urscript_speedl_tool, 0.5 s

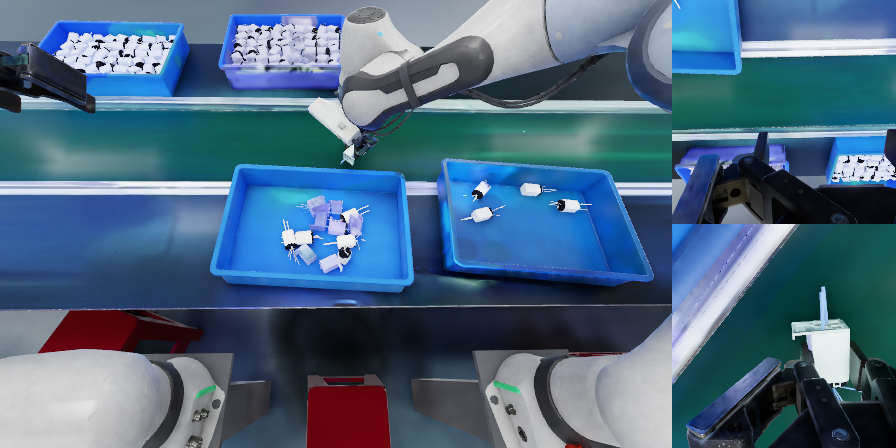R 59 624 549, 0 100 -2, -68 1 73, 30. L -351 269 305, -2 90 44, -100 -2 -2, 88. Camera 655, 2 89 46, 100 -2 0

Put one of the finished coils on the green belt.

speedl(in_tool([0.001, -0.001, 0.009, 0.00, 0.00, 0.00]), a=5) # right
rq_move(255) # right
speedl(in_tool([0.000, 0.000, 0.000, 0.00, 0.00, 0.00]), a=5) # left
rq_move(1) # left
